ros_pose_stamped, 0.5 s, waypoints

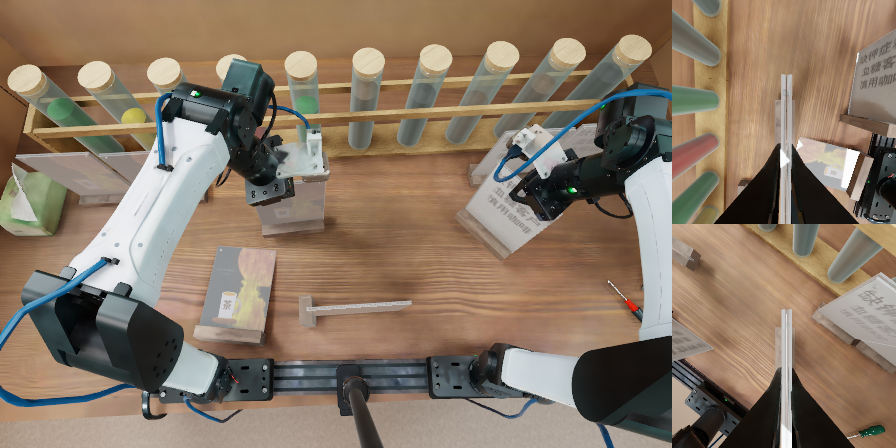R 296 -285 208, 22 25 -94, 62 -78 -6, 6. L 314 104 197, 1 -32 -95, -99 -13 4, 6. Camera 62 27 786, 31 -1 -95, -2 -100 0
right_pose: {position: {x: 0.2963, y: -0.2851, z: 0.2076}, orientation: {x: -0.933, y: -0.320, z: -0.144, w: 0.082}}
right_gripper: {position: 0.0063}
left_pose: {position: {x: 0.3141, y: 0.1043, z: 0.1966}, orientation: {x: 0.742, y: -0.650, z: 0.109, w: 0.119}}
left_gripper: {position: 0.0059}

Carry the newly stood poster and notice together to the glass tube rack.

right_pose: {position: {x: 0.3486, y: -0.2254, z: 0.2192}, orientation: {x: -0.789, y: -0.583, z: -0.153, w: 0.121}}
right_gripper: {position: 0.0000}
left_pose: {position: {x: 0.3480, y: 0.1889, z: 0.2110}, orientation: {x: 0.711, y: -0.679, z: 0.129, w: 0.130}}
left_gripper: {position: 0.0000}
